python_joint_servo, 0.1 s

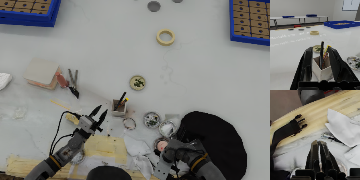R joints -43 -74 58 -16 -3 -32 78, 146 -161 51, -30 12 -95, 39 92 -1, 3. L joints -14 60 -35 -17 -49 -15 9, 335 108 155, 88 -46 5, -47 -89 0, 26. Camera 39 -40 1030, 42 2 -91, 11 -99 2
right.servo_j([-0.743, -1.287, 1.017, -0.284, -0.059, -0.554, 1.364])
right.gripper.move(0.003)
left.servo_j([-0.236, 1.039, -0.614, -0.302, -0.855, -0.261, 0.158])
left.gripper.move(0.026)

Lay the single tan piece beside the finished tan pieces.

right.servo_j([-0.832, -1.248, 1.100, -0.322, -0.016, -0.440, 1.355])
right.gripper.move(0.001)
left.servo_j([-0.166, 1.148, -0.567, -0.376, -0.927, -0.268, 0.152])
left.gripper.move(0.031)
